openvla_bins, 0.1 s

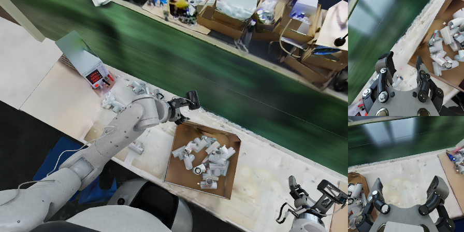R 492 264 662, 52 -42 75, 77 60 -19, 121. L 50 -18 776, 59 -2 81, 24 96 -15, 54. Camera 916, 0 -30 -95

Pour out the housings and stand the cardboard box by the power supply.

137 134 126 128 129 132 255 136 131 130 127 127 137 95
